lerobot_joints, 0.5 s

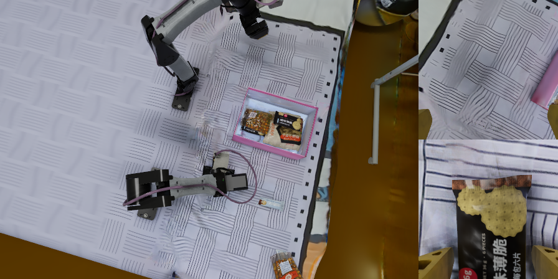R joints 22 94 47 -38 -20 -75, 228 -79 15, -6 34 -94, 99 14 -1, 65. L joints 44 76 99 -82 7 11, 218 407 321, 44 26 -86, 51 -86 0, 94. Camera 215 -168 1097, -5 19 -98, 96 27 0
{"right_j1.pos": 21.9, "right_j2.pos": 94.4, "right_j3.pos": 46.7, "right_j4.pos": -37.8, "right_j5.pos": -19.7, "right_j6.pos": -75.3, "right_grip.pos": 69, "left_j1.pos": 43.6, "left_j2.pos": 76.3, "left_j3.pos": 98.8, "left_j4.pos": -82.2, "left_j5.pos": 6.8, "left_j6.pos": 10.6, "left_grip.pos": 100}

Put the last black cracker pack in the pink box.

{"right_j1.pos": 21.9, "right_j2.pos": 94.5, "right_j3.pos": 46.7, "right_j4.pos": -37.8, "right_j5.pos": -19.4, "right_j6.pos": -75.3, "right_grip.pos": 64, "left_j1.pos": 43.6, "left_j2.pos": 76.3, "left_j3.pos": 98.8, "left_j4.pos": -82.2, "left_j5.pos": 6.8, "left_j6.pos": 10.6, "left_grip.pos": 100}
